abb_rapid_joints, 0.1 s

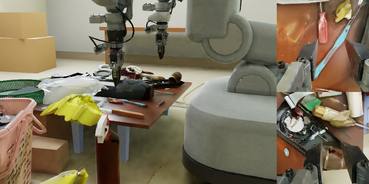R joints 29 5 -88 129 144 -39 62, 261 -315 130, 0 -1 -100, -1 -100 1, 25. L joints -8 -52 70 -114 -156 -2 -76, 315 69 81, 0 -1 -100, 19 -98 1, 34. Camera -143 1069 318, 34 -91 -24, -94 -35 0
T_ROB_R: MoveAbsJ [28.7,5.1,-87.5,128.7,143.6,-38.9,61.6], vmax, fine, tool0;
T_ROB_R: g_MoveTo 25.1;
T_ROB_L: MoveAbsJ [-8.2,-52.5,70.0,-114.3,-156.4,-2.2,-76.5], vmax, fine, tool0;
T_ROB_L: g_MoveTo 34.0;

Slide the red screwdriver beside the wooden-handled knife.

T_ROB_R: g_MoveTo 26.4;
T_ROB_L: MoveAbsJ [-7.1,-51.6,71.0,-114.5,-155.0,-3.3,-75.7], vmax, fine, tool0;
T_ROB_L: g_MoveTo 32.7;
